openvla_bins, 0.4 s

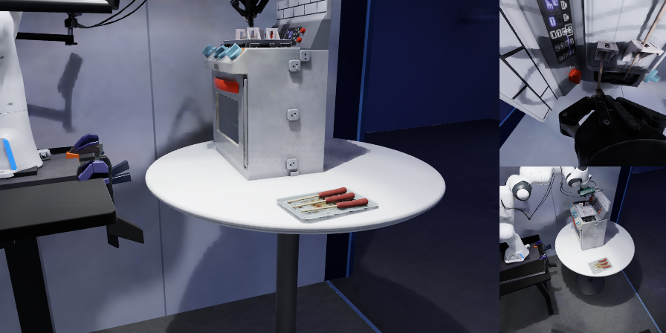R 4 -486 1322, 4 67 74, -95 25 -17, 4. Camera 367, 0 -96 -29

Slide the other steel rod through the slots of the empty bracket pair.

130 129 127 128 128 128 1
